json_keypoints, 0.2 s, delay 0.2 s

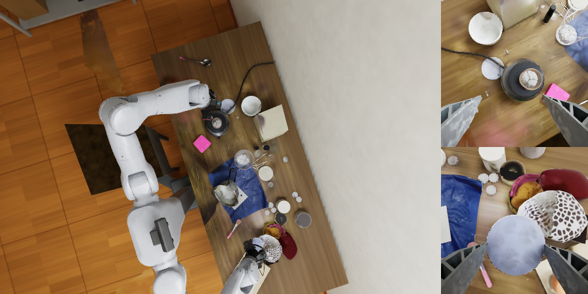R 357 -302 152, 34 6 -94, 20 -98 1, 68. L 361 434 244, 23 -12 -97, -45 -89 0, 81. Camera 324 181 1450, 2 5 -100, 95 -31 0
{"right": {"points": [316.1, -309.7, 264.5, 348.0, -259.1, 151.6, 365.5, -344.9, 152.0]}, "left": {"points": [333.1, 448.1, 360.1, 337.6, 389.2, 244.0, 383.4, 479.3, 244.1]}}

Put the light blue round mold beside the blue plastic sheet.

{"right": {"points": [300.0, -255.6, 262.5, 331.3, -209.8, 149.5, 348.0, -284.3, 149.7]}, "left": {"points": [332.8, 448.3, 360.0, 337.1, 388.7, 244.0, 383.6, 480.1, 244.1]}}
